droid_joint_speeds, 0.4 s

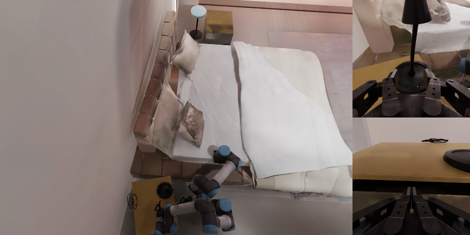R joints -129 -19 106 -250 -121 10, 408 255 332, 92 30 -27, 31 -95 0, 1. L joints -169 -60 102 -108 -153 122, 553 267 513, -2 -91 -42, -100 6 -7, 43. Camera 441 521 2716, 2 -46 -89, -100 -8 1

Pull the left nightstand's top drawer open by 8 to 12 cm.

[-0.06, 0.05, -0.14, 0.08, 0.06, -0.02, 1.00, 0.00, 0.00, 0.00, 0.00, 0.00, 0.00, 0.50]
